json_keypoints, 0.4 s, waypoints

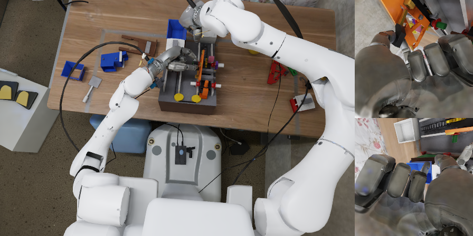R 574 16 302, 9 -36 -93, -87 -48 10, 14, tips -57 -149 233, -55 -170 234, -29 -143 139, -8 -144 134, 11 -149 126. L 488 -2 243, -13 -86 -49, 93 7 -37, 9, tips -59 157 217, -59 175 218, -33 153 124, -12 156 120, 8 161 112. Camera 107 43 1037, 20 2 -98, 8 -100 0
{"right": {"points": [563.7, 59.8, 413.2, 589.4, 24.7, 300.1, 559.6, 8.3, 303.6], "thumb": [-57.4, -148.6, 233.5], "index": [-54.8, -169.9, 233.6], "middle": [-29.1, -142.9, 139.1], "ring": [-8.3, -143.5, 134.2], "little": [11.3, -148.8, 126.0]}, "left": {"points": [503.6, 101.2, 302.0, 500.8, -1.1, 237.8, 474.4, -3.0, 248.3], "thumb": [-59.1, 157.2, 216.8], "index": [-58.9, 174.9, 218.3], "middle": [-32.9, 153.4, 123.6], "ring": [-11.7, 155.8, 120.0], "little": [8.2, 161.3, 112.3]}}

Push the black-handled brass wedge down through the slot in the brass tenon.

{"right": {"points": [563.7, 59.7, 413.3, 590.2, 25.1, 300.0, 558.8, 7.9, 303.7], "thumb": [-57.0, -149.4, 233.1], "index": [-54.8, -169.8, 233.5], "little": [11.3, -148.9, 126.0]}, "left": {"points": [500.5, 101.3, 290.2, 492.3, -2.0, 228.8, 473.8, -3.0, 236.3], "thumb": [-59.0, 157.0, 216.9], "index": [-58.8, 174.8, 218.2], "ring": [-11.7, 156.0, 119.8]}}
